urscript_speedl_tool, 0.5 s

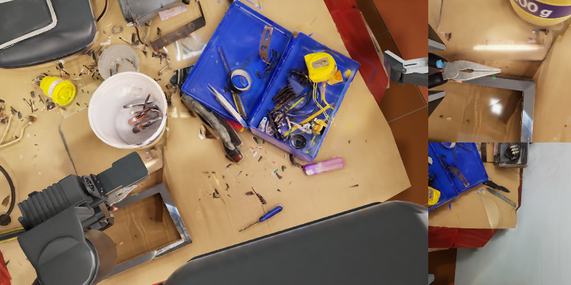R 311 632 283, -39 60 70, 87 0 49, 107. L -220 818 21, 1 100 0, 50 0 -86, 49. Camera 881, 0 98 17, 100 0 0

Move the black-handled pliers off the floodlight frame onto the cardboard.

speedl(in_tool([0.000, 0.000, 0.000, 0.00, 0.00, 0.00]), a=5) # right
rq_move(0) # right
speedl(in_tool([-0.034, -0.112, 0.002, -0.02, 0.01, 0.07]), a=5) # left
rq_move(244) # left
